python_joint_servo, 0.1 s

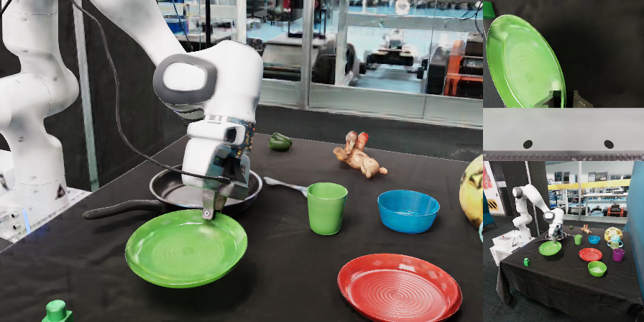R joints -1 8 -14 -124 -37 135 57, 539 -195 100, 0 -47 -88, 0 88 -47, 6. Camera 913 -956 528, -36 86 -37, 92 39 0
arm.servo_j([-0.013, 0.135, -0.248, -2.168, -0.638, 2.363, 0.989])
arm.gripper.move(0.006)

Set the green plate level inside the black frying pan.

arm.servo_j([0.068, 0.000, -0.197, -2.289, -0.652, 2.279, 1.101])
arm.gripper.move(0.000)
